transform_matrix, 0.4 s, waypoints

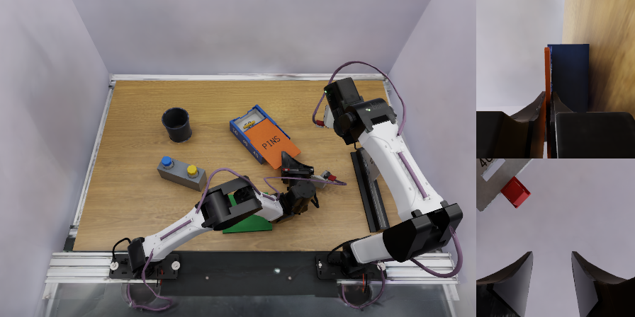R 301 -361 309, 47 -63 -61, 74 -10 67, 45. L 355 -134 55, 100 -6 -4, -4 -3 -100, 5. Camera -172 17 979, 49 1 -87, 0 -100 -1
right matrix: 0.482 0.738 0.473 0.301 0.768 -0.096 -0.633 -0.361 -0.422 0.668 -0.613 0.309; gripper: 0.045
left matrix: -0.063 -0.040 0.997 0.355 -0.998 -0.026 -0.065 -0.134 0.028 -0.999 -0.038 0.055; gripper: 0.005

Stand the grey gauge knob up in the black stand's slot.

left matrix: -0.056 -0.015 0.998 0.370 -0.998 -0.015 -0.056 -0.121 0.016 -1.000 -0.014 0.057; gripper: 0.000
